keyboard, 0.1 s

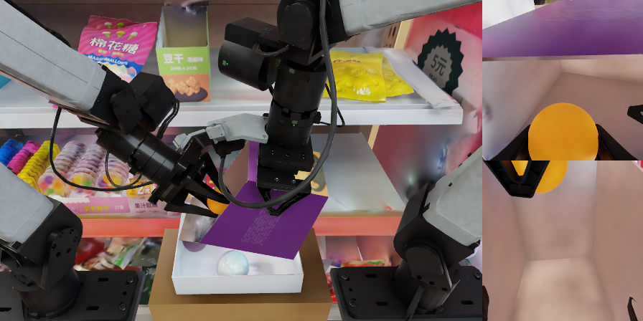R 51 318 363, -11 99 6, 7 -5 100, 94. L -35 353 357, 79 59 -18, 57 -81 -13, 39. Camera 306, 0 60 80, 100 0 0

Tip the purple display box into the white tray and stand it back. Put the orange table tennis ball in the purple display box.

R> x5 L> d5 f2 s1 x3
